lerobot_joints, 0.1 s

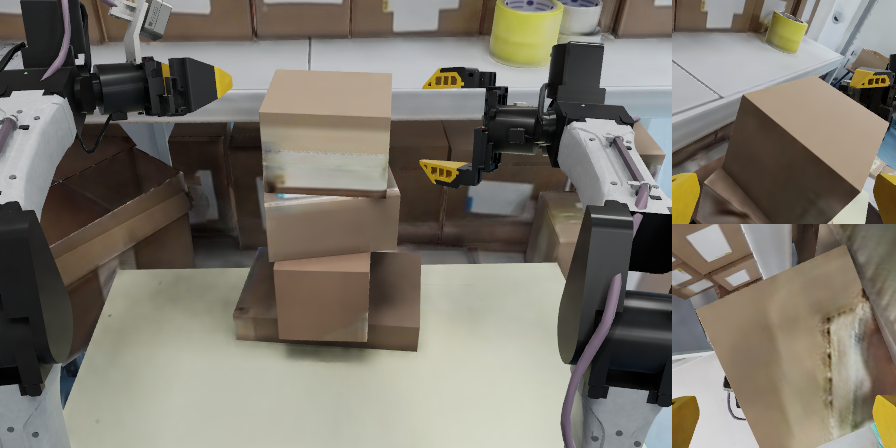R joints -7 107 103 -26 -70 82, 475 -131 364, 41 90 -16, -39 1 -92, 90. L joints 9 105 110 -26 68 -3, 474 148 422, 50 -86 -14, -78 -51 36, 90. Camera -248 -24 740, 80 2 -60, 2 -100 0
{"right_j1.pos": -7.2, "right_j2.pos": 107.1, "right_j3.pos": 103.0, "right_j4.pos": -26.1, "right_j5.pos": -70.0, "right_j6.pos": 82.3, "right_grip.pos": 95, "left_j1.pos": 8.9, "left_j2.pos": 104.7, "left_j3.pos": 110.3, "left_j4.pos": -26.1, "left_j5.pos": 67.7, "left_j6.pos": -2.5, "left_grip.pos": 95}

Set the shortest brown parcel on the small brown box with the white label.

{"right_j1.pos": -8.5, "right_j2.pos": 104.7, "right_j3.pos": 104.0, "right_j4.pos": -28.1, "right_j5.pos": -69.2, "right_j6.pos": 79.4, "right_grip.pos": 96, "left_j1.pos": 11.2, "left_j2.pos": 105.1, "left_j3.pos": 111.0, "left_j4.pos": -32.5, "left_j5.pos": 68.7, "left_j6.pos": -1.8, "left_grip.pos": 96}
